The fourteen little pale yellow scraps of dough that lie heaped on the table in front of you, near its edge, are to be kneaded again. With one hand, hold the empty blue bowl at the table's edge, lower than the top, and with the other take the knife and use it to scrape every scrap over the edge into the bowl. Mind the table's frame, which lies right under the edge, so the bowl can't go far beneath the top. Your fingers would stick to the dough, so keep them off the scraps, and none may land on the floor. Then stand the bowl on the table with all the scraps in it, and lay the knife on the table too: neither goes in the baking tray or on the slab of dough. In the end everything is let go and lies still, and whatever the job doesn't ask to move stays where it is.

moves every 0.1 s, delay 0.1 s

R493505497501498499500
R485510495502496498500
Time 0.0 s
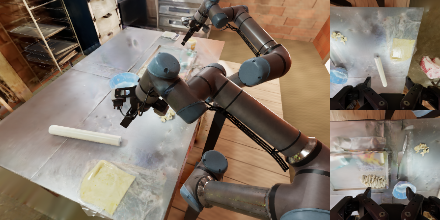C547 R532631535456588517460497408087 L463625362454587519463500407087

R467524488504491495495
R450535482506486493495
R433547476508482491490
R421555471509478489490
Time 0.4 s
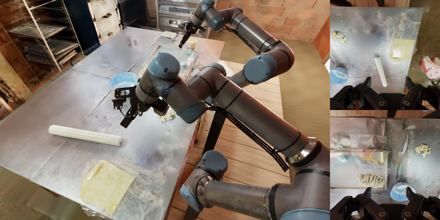C547 R525636533458589516466501406087 L463625362454587519463500407087

R413561468510476488488
R409564465511475487491
R407566464511475487488
R406567464511475487491
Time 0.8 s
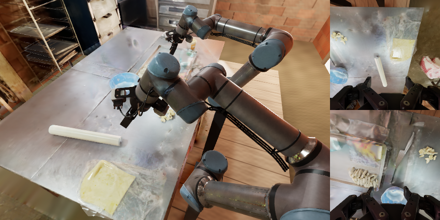C547 R505650527464592516486511402077 L463625362454587519463500407087

R405566464512474487489
R405566464512474487491
R405566464512474487488
R405567464511474487491
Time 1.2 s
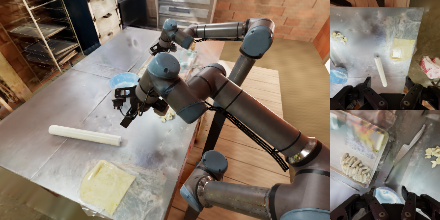C547 R482666519471594518508521403068 L463625362454587519463500407087

R405567464511474487488
R406567464511474487490
R410565466511475488489
R413562467511476488492
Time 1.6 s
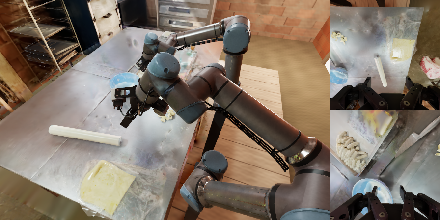C547 R459681511477595521532527409059 L463625362454587519463500407087

R428551473509480490492
R442542478507484492495
R462528485505489495500
R477518491503493497500
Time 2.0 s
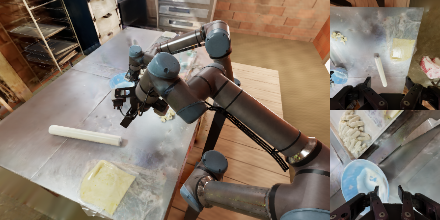C547 R441694504482595525549531418051 L463625362454587519463500407087

R488510495501496498500
R494505497
R497502498
R499501499
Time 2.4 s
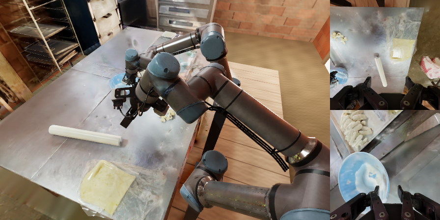C547 R437697503482595525553531421050 L463625362454587519463500407087

hold
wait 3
R499507501
R498514502
R496527505500501500493
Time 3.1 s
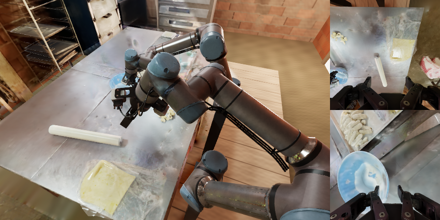C547 R437698502483595525554530421050 L463625362454587519463500407087

R494538507500501500493
R494543510500501500482
R493544511500500500482
R494540511500500500477
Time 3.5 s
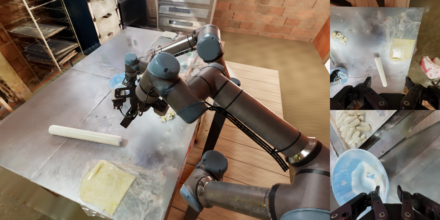C547 R435705504483595525554530421045 L463625362454587519463500407087

R494536510500500500481
R496526507500500500486
R498517505500500500492
R499510503
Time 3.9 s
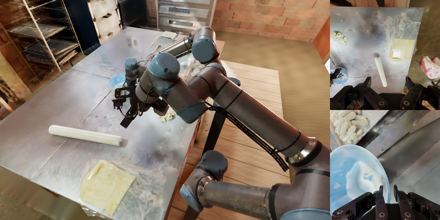C547 R434714506483595525554530421027 L463625362454587519463500407087

R500505502
R500503502
R501501501
R501501501
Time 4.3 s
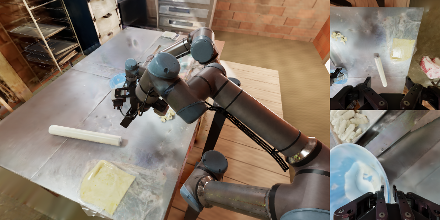C547 R434716506483595525554530421024 L463625362454587519463500407087

hold
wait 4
R499499500501500500476
R499499500501500500476
R499499500501500500476
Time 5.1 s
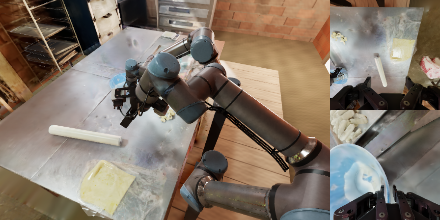C547 R434716507483595525554530421024 L463625362454587519463500407087

hold
R499499499500500500483
R500500499500500500494
R500501499499500500495
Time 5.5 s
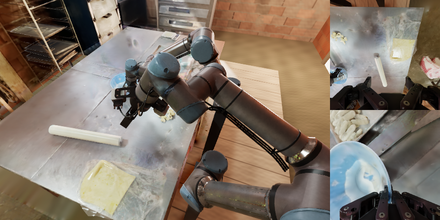C547 R434715507483595526554531422006 L463625362454587519463500407087

R501501500499500500495
hold
hold
hold
hold
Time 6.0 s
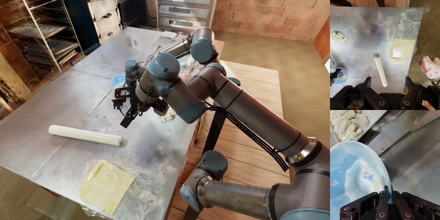C547 R434716506483595525554531421006 L463625362454587519463500407087

R504492499
R507483497
R520465490
R531448483
R552450470
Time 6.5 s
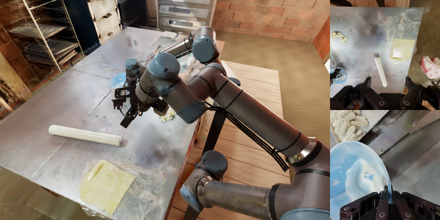C547 R435712505483595525554530421006 L463625362454587519463500407087

R570458460
R586472452
R595484446
R601491444
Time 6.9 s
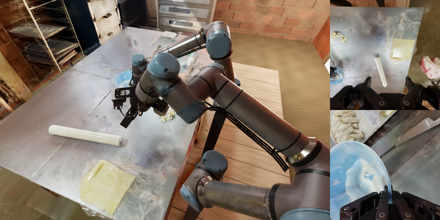C547 R450702496483595525554530421006 L463625362454587519463500407087

R603496442
R604498442
R605499442
R605499442
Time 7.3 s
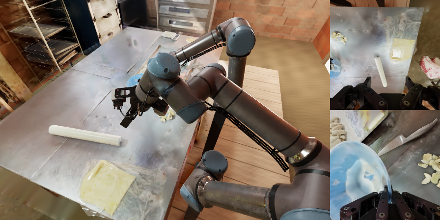C547 R475701482483595525554530421006 L463625362454587519463500407087

R605500442
R605500442 L502503506498504500500
R605501442 L505506513497508500500
R605501442 L511514528492519500500
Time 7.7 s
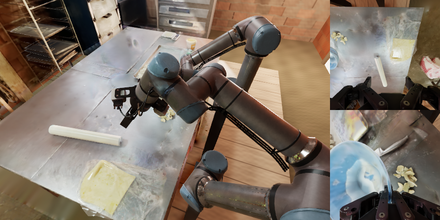C547 R500700467483595525554530421006 L463625362454587519462500407087

R605501443 L517522541489528500500
R605500443 L522529555485538500500
R605500443 L526534565482544500500
R605500443 L529537571481548500500
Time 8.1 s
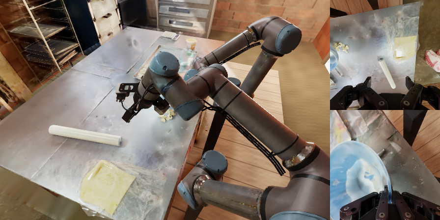C547 R525701452483595525554530421006 L467630371458588521444493418087

R605500443 L530539575479550500500
R605501444 L531540576479552500500
R605501444 L531540576479552500500
R605500444 L532541576479553500500
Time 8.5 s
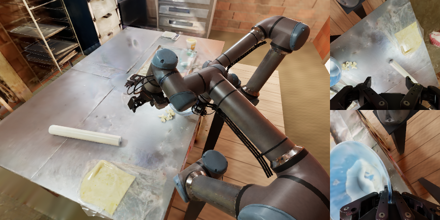C547 R550701437483595525554530421006 L474639389467592522416481449087

R605500444 L533542576480553500500
R603502444 L534543577481553501494
R603505444 L534544577482554501494
R597519447 L535546577483554501491
